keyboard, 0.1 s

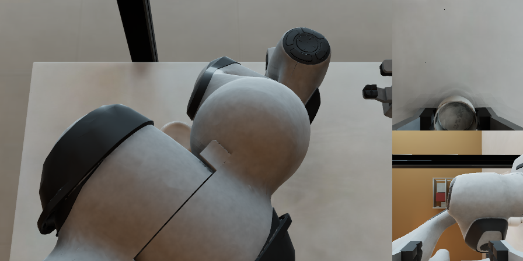R 260 629 313, -100 1 0, 1 100 0, 62. L 157 900 363, 0 100 0, 0 0 100, 37. Camera 915, 0 94 35, 100 0 0

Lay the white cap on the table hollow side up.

R> x1 L> r1 x37
